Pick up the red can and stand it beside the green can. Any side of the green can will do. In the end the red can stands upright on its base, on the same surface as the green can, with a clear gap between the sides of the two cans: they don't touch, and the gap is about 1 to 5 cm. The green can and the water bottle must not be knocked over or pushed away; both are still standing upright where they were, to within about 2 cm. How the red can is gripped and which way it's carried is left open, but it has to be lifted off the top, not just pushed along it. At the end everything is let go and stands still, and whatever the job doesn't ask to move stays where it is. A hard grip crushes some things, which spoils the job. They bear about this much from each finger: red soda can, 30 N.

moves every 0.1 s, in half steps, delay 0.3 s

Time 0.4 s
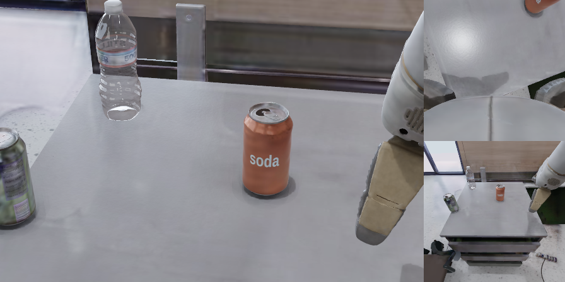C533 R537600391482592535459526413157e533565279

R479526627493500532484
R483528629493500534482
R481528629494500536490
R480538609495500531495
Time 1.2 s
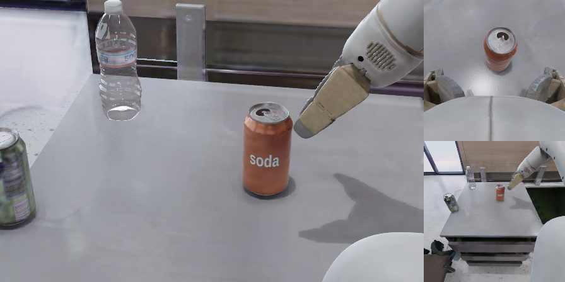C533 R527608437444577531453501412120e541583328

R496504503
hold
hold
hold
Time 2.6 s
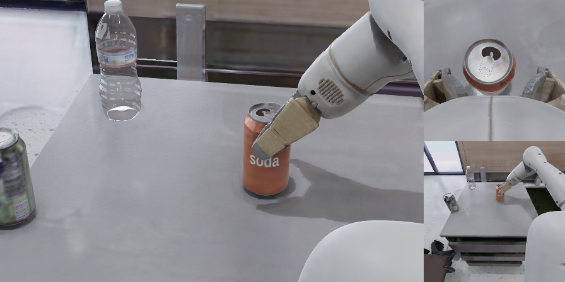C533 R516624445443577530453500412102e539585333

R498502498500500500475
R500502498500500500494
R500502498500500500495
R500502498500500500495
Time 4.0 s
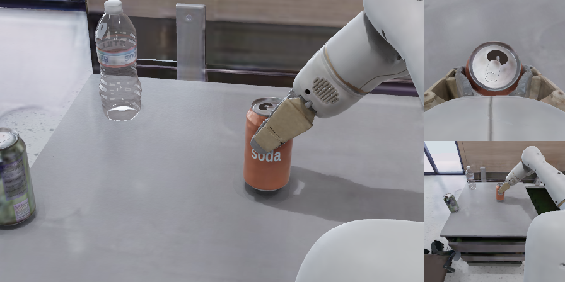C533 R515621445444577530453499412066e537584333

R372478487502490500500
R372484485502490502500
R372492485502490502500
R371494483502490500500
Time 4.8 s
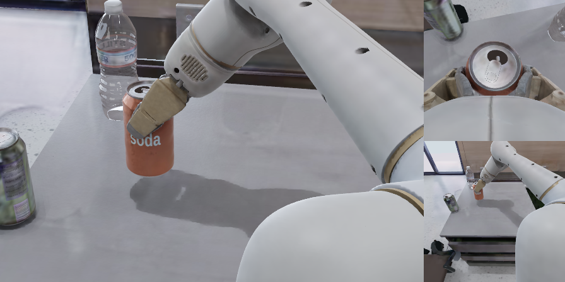C533 R469614441441577524463500407066e526577333

R450522492500494500500
R475520496
R494512499
R496504499
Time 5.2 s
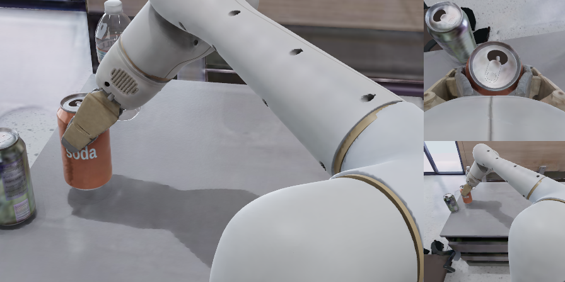C533 R452619439439577521468500405066e521576335

R498498500
R498496500
R498496502
R498496500
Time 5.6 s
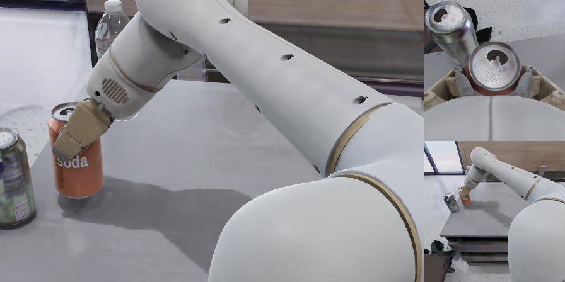C533 R451620439439577521468500405066e521576335

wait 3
R500508500
R500520500502498500500
R502524500
R502520500
R502514500
R502508500
R502504502
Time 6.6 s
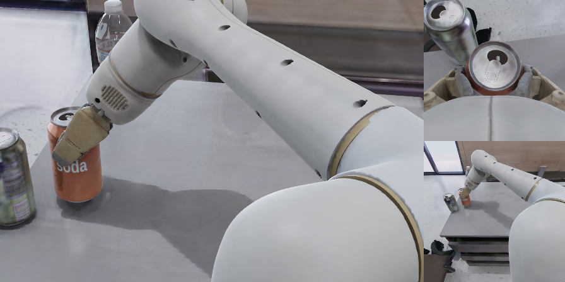C533 R451623439439576521469501405066e522576335

R502504502
R502504502
hold
hold
R504502499498500500531
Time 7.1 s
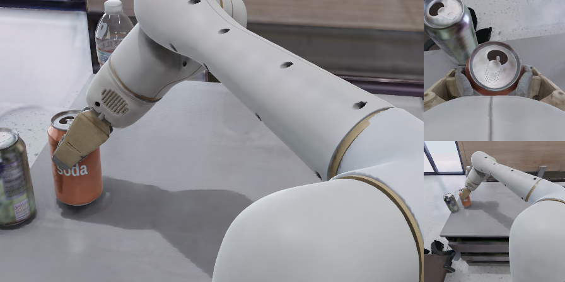C533 R451624439439576521469501405066e522576335

R506504499498502500531
R510496498498502500519
R513486496
R527462491
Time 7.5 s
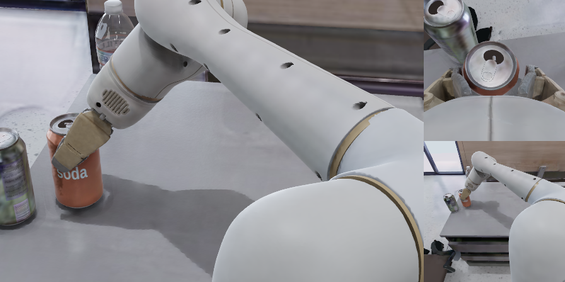C533 R451624439439577520469501405093e522576335

R538444487
R546430486
R546426484
R542428487
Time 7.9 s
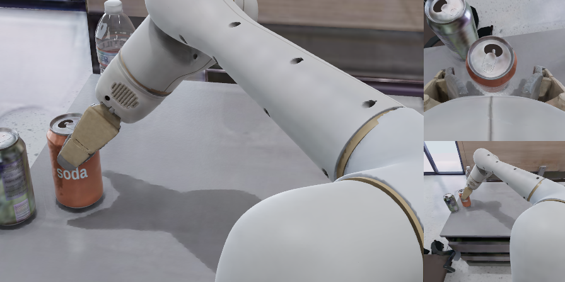C533 R458617437439577519469499405096e523575333

R537432490
R525450492
R513466494
R503484495
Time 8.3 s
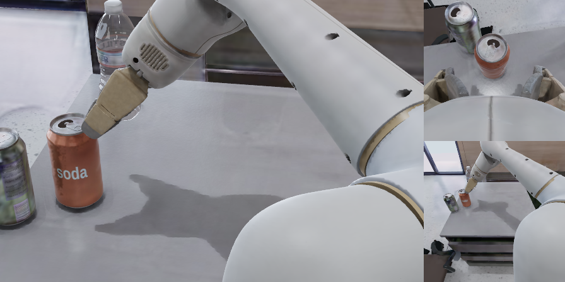C533 R465605434439577520469499405096e524574331

R500492498
R498496498
R498496498
hold
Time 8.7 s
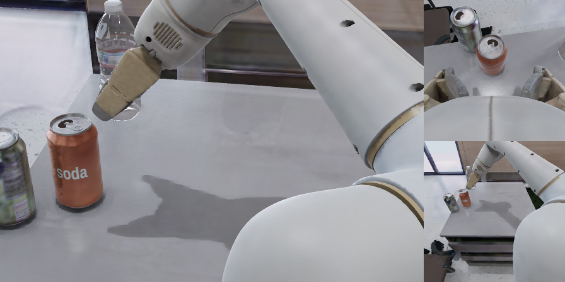C533 R467601434439577520468500405096e524574331

hold
hold
hold
hold
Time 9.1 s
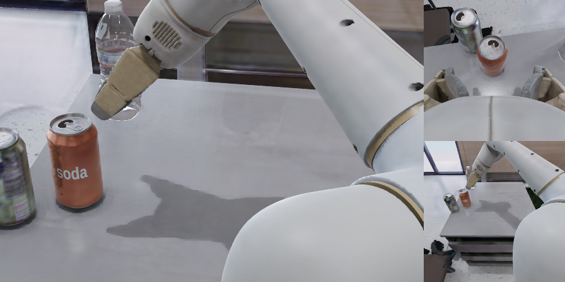C533 R467601434439577520468500405096e524574331

hold
hold
hold
hold
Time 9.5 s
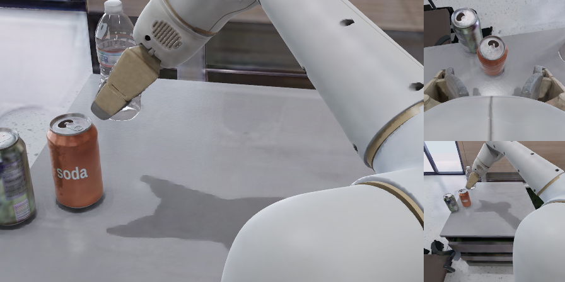C533 R467601434439577520468500405096e524574331

hold
hold
hold
hold
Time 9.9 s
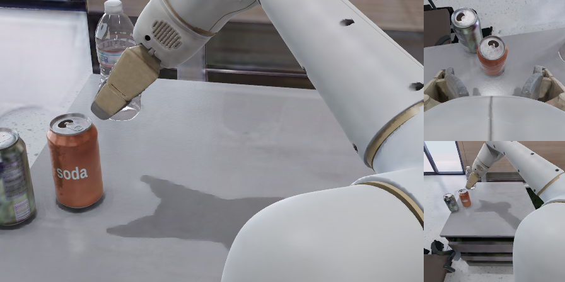C533 R467601434439577520468500405096e524574331

done
